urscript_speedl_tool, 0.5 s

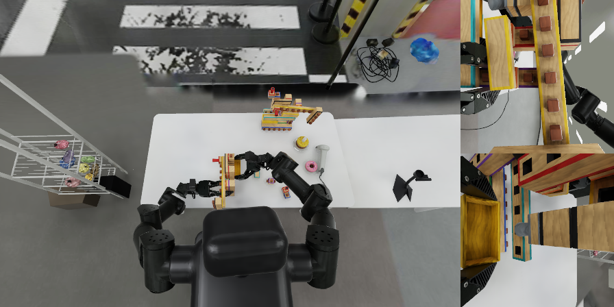R 0 1269 406, -81 59 0, 1 1 100, 95. L -3 1196 277, 100 0 2, 2 1 -100, 31. Camera 1337, -1 93 37, 100 1 0

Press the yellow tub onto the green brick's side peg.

speedl(in_tool([0.020, -0.001, 0.026, 0.03, 0.00, -0.02]), a=5) # right
rq_move(124) # right
speedl(in_tool([0.000, 0.000, 0.000, 0.00, 0.00, 0.00]), a=5) # left
rq_move(255) # left
